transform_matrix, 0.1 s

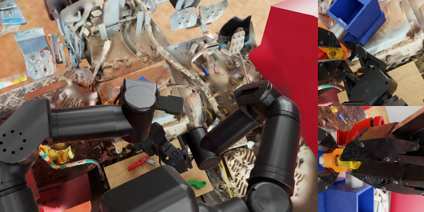R 444 -53 164, 87 38 -31, 40 -92 0, 38. L 421 -65 238, 21 11 -97, -88 45 -14, 22. Camera 7 4 1167, 41 -16 -90, -38 -93 0
right matrix: 0.281 0.397 0.874 0.444 0.122 -0.918 0.378 -0.053 0.952 0.001 -0.307 0.164; gripper: 0.038
left matrix: -0.420 -0.883 0.210 0.421 -0.887 0.448 0.110 -0.065 -0.191 -0.140 -0.972 0.238; gripper: 0.022

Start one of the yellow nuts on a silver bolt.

right matrix: 0.282 0.397 0.873 0.444 0.123 -0.918 0.377 -0.053 0.951 0.001 -0.308 0.164; gripper: 0.000
left matrix: -0.421 -0.883 0.206 0.421 -0.886 0.449 0.113 -0.064 -0.193 -0.135 -0.972 0.233; gripper: 0.000
